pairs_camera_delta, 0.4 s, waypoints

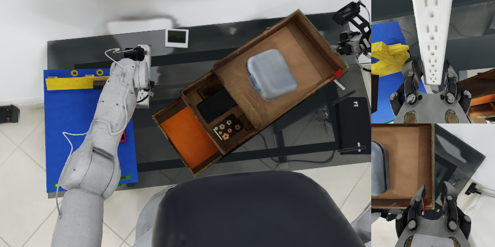R 492 -256 937, -27 -20 94, 82 -56 12, 39. L -163 -137 1083, -1 2 100, 100 -1 1, 56. Camera 1056, 0 -20 -98

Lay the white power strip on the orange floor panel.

R: position x=+0 y=+0 z=+0 rotation rx=+0.0 ry=-0.1 rz=+0.0 grip=+2 | L: position x=+19 y=-1 z=-14 rotation rx=-0.5 ry=+0.1 rz=+0.1 grip=-41
